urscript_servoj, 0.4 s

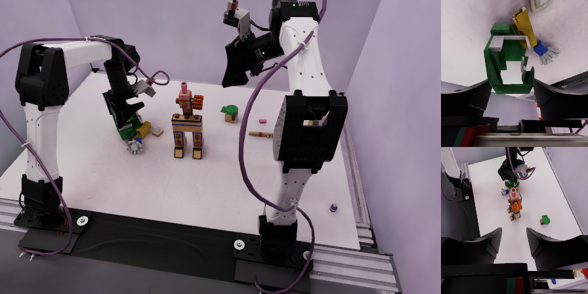R joints 9 90 106 -74 -52 -50, 305 -143 331, 21 83 -51, 97 -25 -2, 60. L joints -12 120 103 -75 2 38, 360 251 93, -4 -3 -100, -76 -65 5, 93. Camera -346 -219 727, 70 11 -71, 15 -99 0
servoj([0.1526, 1.5667, 1.8560, -1.2952, -0.9057, -0.8785]) # right
rq_move(91) # right
servoj([-0.2173, 2.0861, 1.7940, -1.3123, 0.0313, 0.6567]) # left
rq_move(1) # left

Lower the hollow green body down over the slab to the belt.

rq_move(90) # right
servoj([-0.2239, 2.0518, 1.7809, -1.2939, 0.0305, 0.6499]) # left
rq_move(0) # left
